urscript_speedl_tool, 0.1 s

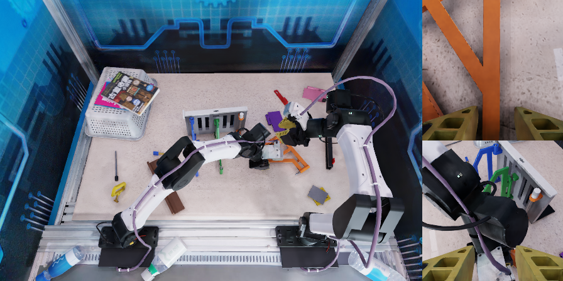R 215 709 434, -76 57 29, 35 0 94, 31. L 214 956 442, 60 80 4, -4 7 -100, 28. Camera 970, -1 87 49, 100 1 0

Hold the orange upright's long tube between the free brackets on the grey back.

speedl(in_tool([0.000, 0.000, 0.000, 0.00, 0.00, 0.00]), a=5) # right
rq_move(167) # right
speedl(in_tool([0.009, 0.013, 0.000, 0.00, 0.00, 0.00]), a=5) # left
rq_move(177) # left
